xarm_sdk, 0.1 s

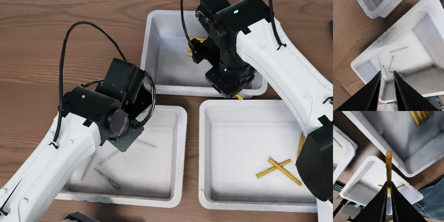R 342 -40 165, 2 -3 -100, 72 -70 3, 7. L 243 203 155, 25 14 -96, -57 -78 -27, 25. Camera -5 10 873, 37 12 -92, 8 -99 -10
right.set_servo_cartesian([341.6, -39.7, 165.1, 178.0, 0.1, 45.9])
right.set_gripper_position(65)
left.set_servo_cartesian([243.4, 203.0, 154.6, -164.3, -6.7, -38.2])
left.set_gripper_position(237)

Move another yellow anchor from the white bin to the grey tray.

right.set_servo_cartesian([382.3, -23.9, 152.4, 171.3, 4.6, 58.1])
right.set_gripper_position(17)
left.set_servo_cartesian([237.0, 212.9, 148.9, -175.2, -3.5, -33.2])
